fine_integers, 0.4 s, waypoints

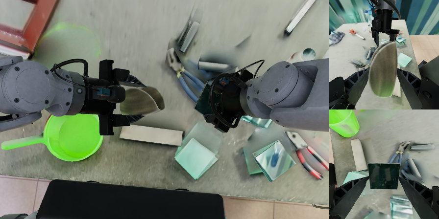R 277 -112 105, 11 41 -90, 93 -37 -5, 69. L 246 49 194, 16 -70 -69, -99 -12 -11, 57. Camera 93 -16 903, 19 2 -98, 9 -100 0
27661,-11213,10471,-23401,-15680,-4787,6851,24645,4871,19429,18640,-17392,8983,5663

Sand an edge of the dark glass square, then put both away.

17467,-27593,5036,-29513,-11356,1162,2720,24650,4868,19438,18649,-17403,8982,1612
